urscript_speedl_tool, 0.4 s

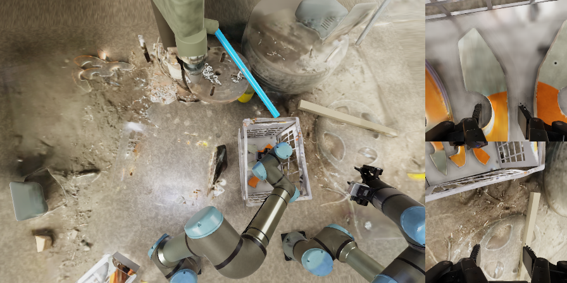R 581 669 12, 26 88 40, 16 -45 88, 58. L 366 1081 103, 3 100 -8, 12 7 99, 48. Camera 1113, 5 98 21, 100 -6 0

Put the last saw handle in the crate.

speedl(in_tool([0.000, 0.000, 0.000, 0.00, 0.00, 0.00]), a=5) # right
rq_move(87) # right
speedl(in_tool([0.059, -0.007, -0.197, -0.05, 0.05, -0.05]), a=5) # left
rq_move(116) # left
